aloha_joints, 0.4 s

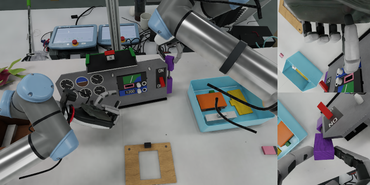R joints 64 -22 56 -229 -121 220, 752 -217 204, -16 -15 -98, 58 79 -21, 36, tips -7 80 237, -4 137 227, -24 81 150, -42 83 144, -64 89 139. L joints -41 -136 -89 37 127 267, 611 25 125, 74 -65 -14, -39 -26 -88, 36, tips 5 84 232, 1 143 224, 19 91 151, 38 92 152, 53 88 141. Camera 216 -44 794, 53 -4 -85, -6 -100 1
[-0.708, -2.374, -1.552, 0.646, 2.222, 4.664, 0.39, 0.005, 0.084, 0.232, 0.001, 0.143, 0.224, 0.019, 0.091, 0.151, 0.038, 0.092, 0.152, 0.053, 0.088, 0.141, 1.114, -0.391, 0.979, -3.992, -2.107, 3.844, 0.35, -0.007, 0.080, 0.237, -0.004, 0.137, 0.227, -0.024, 0.081, 0.150, -0.042, 0.083, 0.144, -0.064, 0.089, 0.139]

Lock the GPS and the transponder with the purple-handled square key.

[-0.708, -2.374, -1.552, 0.646, 2.222, 4.664, 0.48, 0.005, 0.085, 0.232, 0.002, 0.143, 0.224, 0.018, 0.091, 0.151, 0.038, 0.092, 0.152, 0.053, 0.088, 0.140, 1.117, -0.395, 0.986, -3.988, -2.110, 3.851, 0.54, -0.006, 0.074, 0.238, -0.004, 0.139, 0.227, -0.024, 0.081, 0.150, -0.042, 0.083, 0.144, -0.064, 0.089, 0.139]
